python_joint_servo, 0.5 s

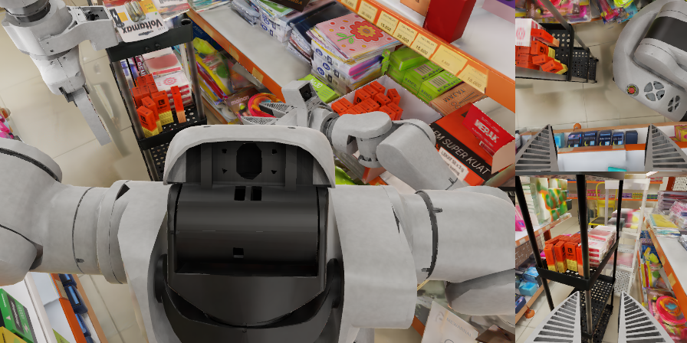R joints -69 -41 -18 -138 43 -51 3, 517 22 160, 63 66 -42, 73 -69 0, 51. L joints -113 61 163 -134 -71 72 -45, 357 317 307, 16 1 -99, -86 -50 -14, 119. Camera -203 -15 840, 63 3 -78, 3 -100 -2
right.servo_j([-1.196, -0.707, -0.306, -2.401, 0.742, -0.894, 0.051])
right.gripper.move(0.051)
left.servo_j([-1.979, 1.068, 2.852, -2.345, -1.241, 1.261, -0.779])
left.gripper.move(0.119)

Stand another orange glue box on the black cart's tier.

right.servo_j([-1.374, -0.818, -0.092, -2.395, 0.775, -0.785, 0.157])
right.gripper.move(0.053)
